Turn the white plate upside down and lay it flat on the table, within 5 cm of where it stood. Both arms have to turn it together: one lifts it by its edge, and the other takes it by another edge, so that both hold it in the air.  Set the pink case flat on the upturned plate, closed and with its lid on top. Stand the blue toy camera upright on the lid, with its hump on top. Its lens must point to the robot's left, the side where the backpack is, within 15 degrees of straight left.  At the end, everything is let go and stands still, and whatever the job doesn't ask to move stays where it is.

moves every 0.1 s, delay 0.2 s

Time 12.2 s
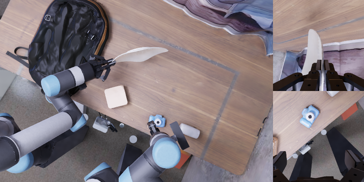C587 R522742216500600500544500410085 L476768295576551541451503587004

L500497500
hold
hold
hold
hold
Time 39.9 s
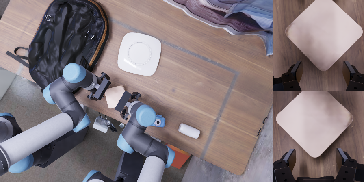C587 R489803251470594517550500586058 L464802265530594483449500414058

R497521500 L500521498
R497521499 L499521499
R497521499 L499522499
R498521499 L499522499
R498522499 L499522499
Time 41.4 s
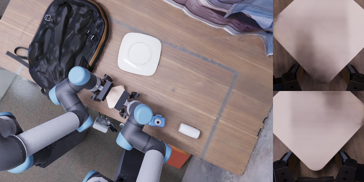C587 R487814252471594517551500586058 L465814264530594483450500413058

R493493501 L504493496
R493489502 L504489496
R494485502 L505485497
R494482502 L505481497
R495480502 L506478497
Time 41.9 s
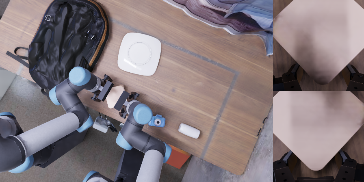C587 R487813251471594517551500586058 L465813264529594483450499413058

R495478503 L506477497
R495478503 L506476498
R495477503 L506476498
R495477503 L506475498
R495477503 L506475498
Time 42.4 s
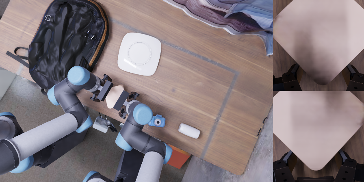C587 R487808251471594517551501586058 L465808264528594483450499413058

R495482503 L506480498
R495486503 L506485497
R495491502 L506489497
R495493502 L506492497
R495495502 L506493497
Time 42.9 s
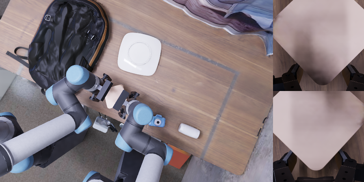C587 R487804251471594517551501586058 L465804264528594483450499413058

R495496503 L506494498
R495496503 L506494498
R495496503 L506494498
R495496503 L506494498
R495496503 L506494498
R495497503 L506495498
R495497503 L506495498
R495497503 L506495498
R495497503 L506495498
R495497503 L506495498
R495493504 L506491498
R496489504 L507487499
R496486505 L507484500
R497483506 L507481501
R499485511 L510483506
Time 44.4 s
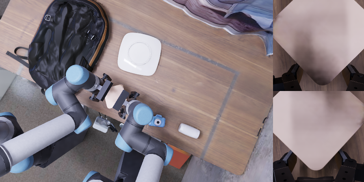C587 R487802251471594517551501586058 L465802264528594483450499413058

R501487516 L512485511
R502490517 L513488512
R503492519 L514490514
R504495521 L515493516
R505496522 L516495517
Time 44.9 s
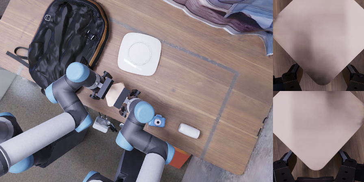C587 R489799254471594517551500586058 L467799267528594483450499413058

R504497520 L514496515
R504498521 L515496515
R504498521 L515496516
R505498522 L515496517
R503498520 L514497515
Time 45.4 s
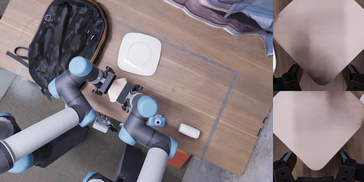C587 R492798260472594517551500586058 L470798273528594483450500413058

R504498521 L515497515
R504498521 L515497516
R505498522 L515497517
R503498520 L514497515
R504498521 L514497515
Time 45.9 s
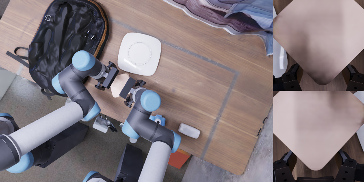C587 R494798265472594517551500586058 L472798278529594483450500413058

R504498521 L515497516
R505499523 L515497517
R503499520 L514497515
R503499521 L514498515
R504498521 L514498516
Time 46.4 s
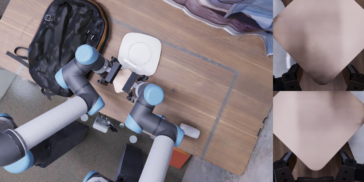C587 R497798271472594517551500586058 L475798283529594483450500413058

R504498522 L515498517
R503498520 L514498515
R504498521 L514498515
R504498522 L514498516
R504498523 L515498517
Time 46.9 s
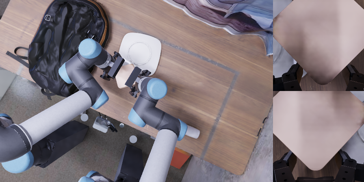C587 R500799276472594517551500586058 L478798289529594483450500413058

R503498520 L514498515
R503499521 L514498515
R504499521 L514499516
R504500522 L515499517
R503500520 L514499514
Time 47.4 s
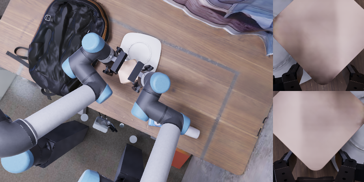C587 R503799282472594517551500586058 L481798295529594483450500413058

R503501521 L514500515
R503501521 L514501515
R504502522 L515502517
R503502520 L513502514
R503502521 L514502515
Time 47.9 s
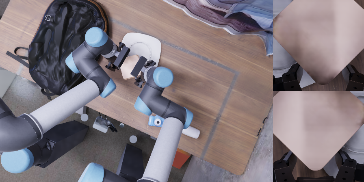C587 R507799288472594517551500586058 L485799301529594483450500413058

R503502521 L514502515
R504502522 L514502517
R503502520 L513502514
R503502521 L514502515
R503503521 L514502515
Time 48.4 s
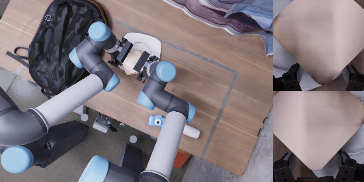C587 R510800294471594517551500586058 L487800306529594483450500413058

R504503522 L514503516
R503502520 L513502514
R503502520 L513502515
R503502521 L514503515
R504503522 L514503517
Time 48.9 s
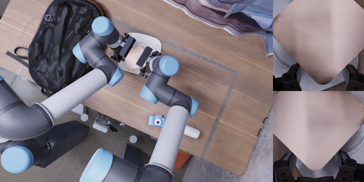C587 R512802299471594517551500586058 L490801311529594483450500413058

R503502520 L513503514
R502504519 L513504514
R502506519 L512506513
R501508516 L511508511
R499509514 L510509508
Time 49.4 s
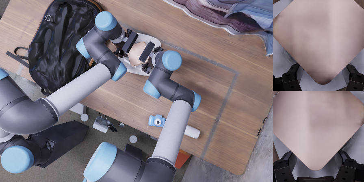C587 R515803304471594517551500586058 L493802317529594483450500413058

R498509511 L508509505
R496508508 L507508502
R495507506 L506507501
R495506505 L505507499
R496505503 L503505500
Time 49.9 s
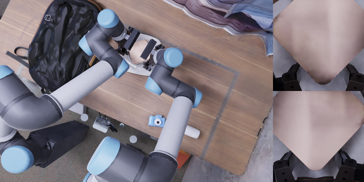C587 R516806307471594517551500586058 L494805320529594483450500413058

R497504502 L501504500
R499503501 L500504501
R501503500 L498503501
R502503499 L496504502
R504504498 L495504503
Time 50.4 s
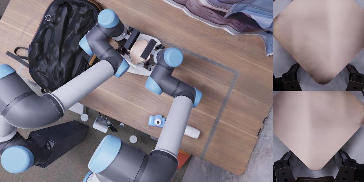C587 R517807307471594517551500586058 L495807320529594483450500413058

R504498497 L494498503
R504491496 L493492503
R504485496 L493486503
R504480496 L493480503
R504476497 L494476504
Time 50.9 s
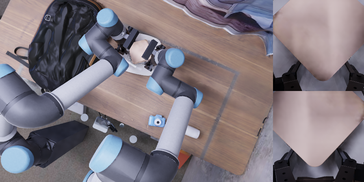C587 R518807307471594517551500586058 L493807321530594482449500414058

R504480498 L495479504
R503479499500499500510 L497478503501500500510
R502478499500499500510 L498477503501500500510
R501476500500499500510 L498475502501500500510
R501473500500500500510 L498473502501500500510
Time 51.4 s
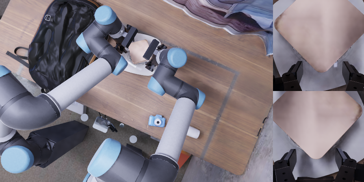C587 R519802306470594517551501586058 L492802321529594482449499414058

R501472500 L498471502
R501477500 L499477502
R501477500501500500509 L499476502501500499509
R501477500501500500509 L499476502501500499509
R500475500501500500509 L499474502501500499509
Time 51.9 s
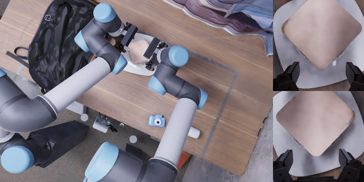C587 R519796306470594517551501586068 L492796321529594482449499414068

R500473500500500500509 L499472502500500499509
R500472500 L499471502
R500478500 L499477502
R500477500500500499509 L499476502501500500509
R500477500501500499509 L499476502501500500509
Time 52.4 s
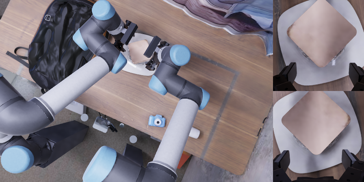C587 R519789306470594517551501586076 L492789321529594482449499414076

R500475500501500499509 L499474502501500500509
R500473500501500500509 L499472501501500500509
R500472500 L499472501
R499478500 L499477501
R500483500 L499483501
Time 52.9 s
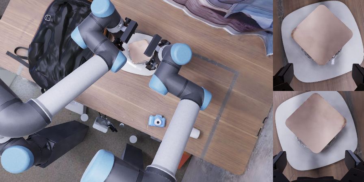C587 R519782306470594517551500586085 L492782322529594482449499414085

R500489500 L499488501
R500492500 L499492501
R500495500 L500494501
R500495500 L500495501
R500496500 L500497501
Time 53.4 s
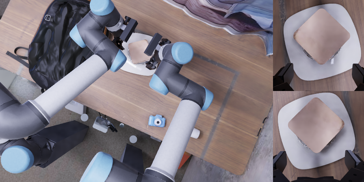C587 R519779306470594517551501586085 L492779322529594482449499414085

R500497500
hold
hold
hold
hold
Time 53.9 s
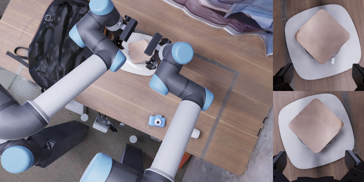C587 R519778306470594517551500586085 L492778322529594483449500414085

hold
R510500494
R537496476499500499500
R572490449
R606484414499500498500
R592486422
R605483396
R576488419
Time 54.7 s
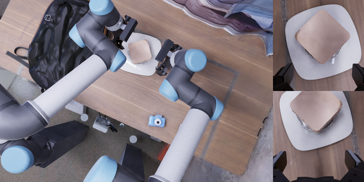C587 R534776296471594517551500586085 L492778322529594483449500414085

R583486395
R560490418
R565488396
R561487385499500502500
R547490406
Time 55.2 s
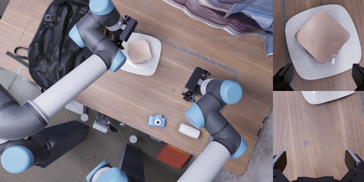C587 R562770266472594517551499586085 L492778322529594483449500414085

R539491407
R527494427500500502500
R517496448
R509499467
R504500482
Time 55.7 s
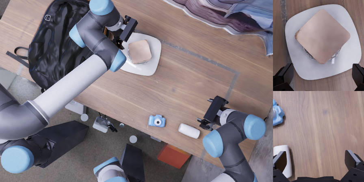C587 R575767239471594517551500586085 L492778322529594483449500414085

R501501491
R499502495
R499502497
R499502498
hold
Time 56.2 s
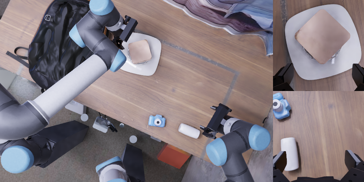C587 R577767235470594517551500586085 L492778322529594483449500414085

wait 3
L504501494499503499500
L516507478497510499500
L533514453494520499500
L552523422491533498500
L567530392487544497500
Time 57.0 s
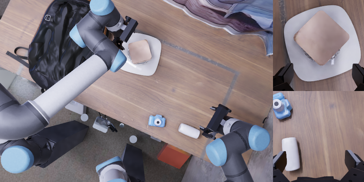C587 R576767235470594517551501586085 L493779320529594481447499415085

L556524408489537497500
L560527389487543495500
L560527372484547493500
L548521395487539494500
L548522379484543493500
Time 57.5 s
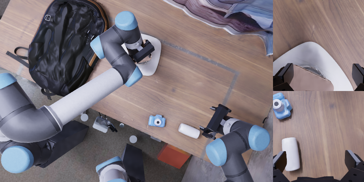C587 R576767235470594517551501586085 L511788290519589459417492445085

L544522370482544492500
L533517395486535494500
L530516389484536493500
L524515392484534493500
L520513399485531493500
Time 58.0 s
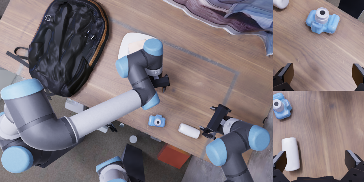C587 R576767235470594517551501586085 L523794258505581441402493483085

L515510417487525494500
L510506443491517496500
L507503465495510497500
L505500482497505498500
L503499491499503499500
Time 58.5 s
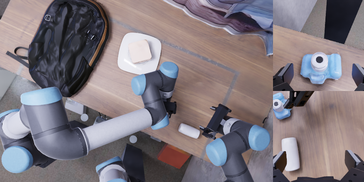C587 R576767235470594517551501586085 L528798231491572431401498512085

L503499495
L502499497
L502499498
hold
hold
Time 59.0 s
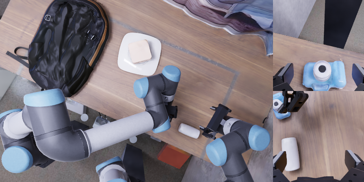C587 R577767235470594517551501586085 L529798228489571430401500515085

hold
hold
hold
L499505499500499500464
L499510497500499500464
L498515495500498500464
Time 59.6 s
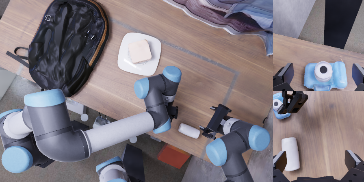C587 R577767235470594517551501586085 L529798227489571430401500516085

L498518493
L498518492500499500477
L498518492500499500491
L498516493
L498513494
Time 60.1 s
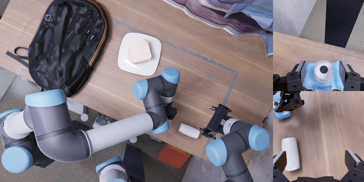C587 R577767235470594517551501586085 L529801226490571430401500515049

L498510496
L498507497
L498504498499500500460
L499503498499500500460
L499502499499500500460
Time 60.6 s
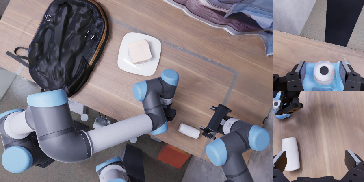C587 R577767235470594517551501586085 L529805225490571430401500514050

hold
L500500500500500500463
L499500500500500501469
L499500500500500501469
L499500500500500501469
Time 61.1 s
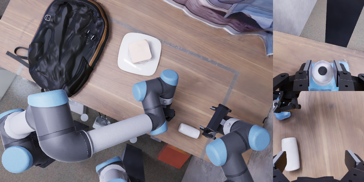C587 R577767235470594517551501586085 L529805225490570430401500514031

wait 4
L500495502
L500490503
L500485504
L500481505
L501477505
L501474506
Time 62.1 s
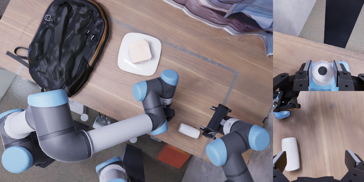C587 R577767235470594517551501586085 L528805225489570429401499514031

L501473506
L501472506
L501477505
L502482504
L502487503
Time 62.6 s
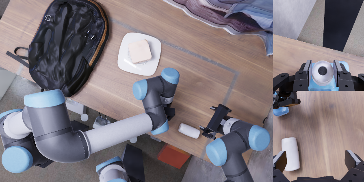C587 R577767235470594517551501586085 L528799226489570429401498514031

L502490503
L502491503
L502492503
L502493502
L502495502
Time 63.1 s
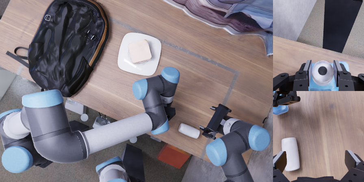C587 R577767235470594517551501586085 L528797226489570429401499514031

L501497501
hold
hold
hold
hold
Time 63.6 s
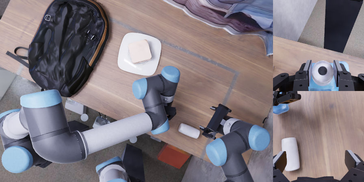C587 R577767235470594517551501586085 L528795227490570430401500514031

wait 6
L498500505502503496490
L496499511504506493490
L494498516506509490490
L494496516506509490490
L494495518506510489490
L494494519507510488490
L493493521507511487490
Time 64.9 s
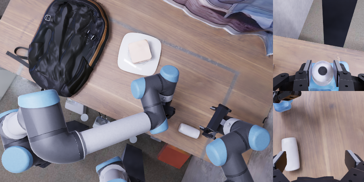C587 R577767235470594517551501586085 L527795230490574434402506521031

L494494518506509489490
L494494519506510488490
L494493520507511488490
L493493522507512487490
L494494518506510489490
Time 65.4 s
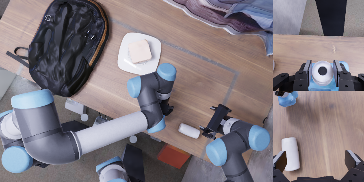C587 R577767235470594517551501586085 L525794235493579439407516532031

L494494519506510488490
L494493520507510488490
L493493522507511487490
L494493518506509489490
L494493519507510488490
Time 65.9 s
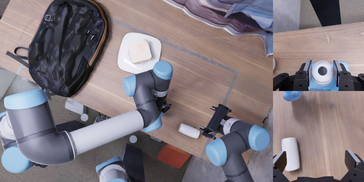C587 R577767235470594517551501586085 L523793241496583445413524542031

L494493520507510488490
L493493522508511487490
L494494518506510489490
L494493519506510488490
L494493520507511488490
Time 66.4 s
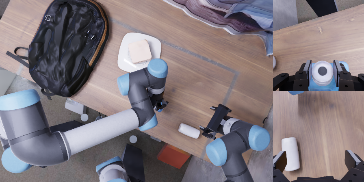C587 R577767235470594517551501586085 L522791246501587451421531553031

L493493521507511487490
L494494518506509489490
L494493519507510488490
L494493520507510488490
L493493522507511487490
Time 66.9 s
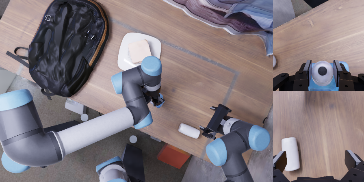C587 R577767235470594517551501586085 L520790252507590456432536564031

L494493518506510489490
L494493519507510488490
L494493520507511487490
L493493521508511486490
L494494518506509489490
